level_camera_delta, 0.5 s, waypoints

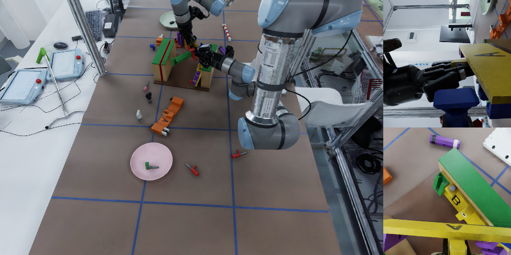R -11 800 1128, 20 97 16, 61 0 -79, 21. L 17 763 1021, -82 0 58, 0 100 0, 26. Camera 1026, 0 82 58, 100 0 0

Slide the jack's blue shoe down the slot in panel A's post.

R500500500500500500479 L505501497499499500474
